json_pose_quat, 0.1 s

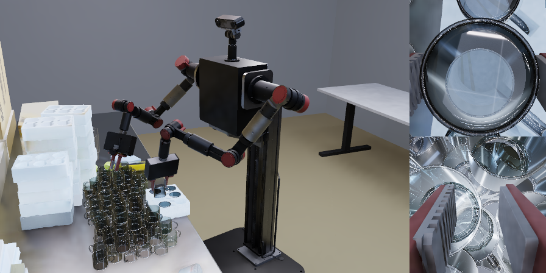R 546 -226 176, 43 24 -87, 50 -87 0, 22. L 410 -46 119, -1 -32 -95, -100 7 -1, 54. Base. Camera 1168 1457 964, -52 -78 -34, -83 56 0
{"right": {"position": [0.546, -0.226, 0.176], "rotation": [0.065, -0.934, -0.251, -0.246], "gripper": 0.022}, "left": {"position": [0.410, -0.046, 0.119], "rotation": [0.115, 0.674, -0.721, 0.114], "gripper": 0.054}, "base": [0.000, 0.000, 0.000]}

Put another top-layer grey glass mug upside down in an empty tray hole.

{"right": {"position": [0.546, -0.226, 0.175], "rotation": [0.063, -0.936, -0.242, -0.246]}, "left": {"position": [0.409, -0.048, 0.115], "rotation": [0.118, 0.674, -0.720, 0.115], "gripper": 0.043}}
